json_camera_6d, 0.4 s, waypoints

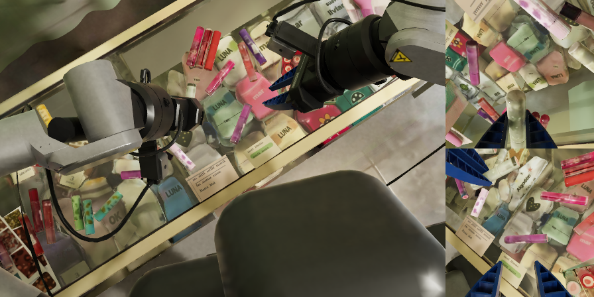R 89 -91 828, -58 20 79, 36 -81 46, 31. L -67 -68 877, 31 -8 95, -95 -11 30, 15. Camera 950, 0 -19 -98
{"right": {"position": [0.089, -0.091, 0.828], "rotation": [-0.733, -0.551, -0.399, 0.358, -0.812, 0.461], "gripper": 0.031}, "left": {"position": [-0.067, -0.068, 0.877], "rotation": [-0.085, 0.991, 0.107, -0.948, -0.114, 0.297], "gripper": 0.015}}

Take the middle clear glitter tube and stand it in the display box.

{"right": {"position": [0.059, -0.081, 0.799], "rotation": [-0.665, -0.457, -0.591, 0.030, -0.807, 0.590], "gripper": 0.032}, "left": {"position": [-0.048, -0.034, 0.818], "rotation": [-0.397, 0.856, 0.330, -0.666, -0.516, 0.539], "gripper": 0.000}}
